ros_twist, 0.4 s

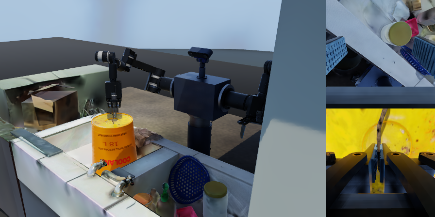R 513 -300 176, 3 0 -100, 79 -62 2, 3. L 346 494 209, 27 -2 -96, 63 -75 20, 84. Base. Camera 1540 1020 818, -70 -63 -34, -67 74 0

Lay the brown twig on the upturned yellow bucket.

right_twist: {linear: {x: 0.000, y: 0.000, z: -0.030}, angular: {x: 0.00, y: -0.02, z: -0.02}}
right_gripper: {position: 0.020}
left_twist: {linear: {x: 0.000, y: 0.000, z: 0.000}, angular: {x: 0.00, y: 0.00, z: 0.00}}
left_gripper: {position: 0.084}
cmd_vel: {linear: {x: 0.000, y: 0.000}, angular: {z: 0.000}}
